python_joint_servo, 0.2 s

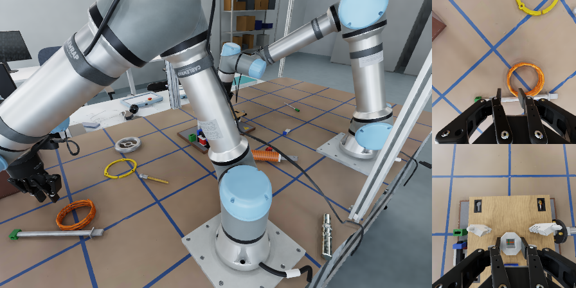R joints 116 -69 100 -136 -97 24, 549 2 140, 26 0 -97, 2 -100 0, 41. L joints -34 -109 -103 -57 86 97, 441 760 101, 4 -4 -100, -66 -75 0, 38. Camera -235 641 579, 66 -52 -54, -63 -78 -1
right.servo_j([2.018, -1.207, 1.737, -2.367, -1.693, 0.417])
right.gripper.move(0.041)
left.servo_j([-0.596, -1.899, -1.804, -1.003, 1.507, 1.688])
left.gripper.move(0.038)

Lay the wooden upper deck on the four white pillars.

right.servo_j([2.016, -1.188, 1.750, -2.395, -1.692, 0.416])
right.gripper.move(0.000)
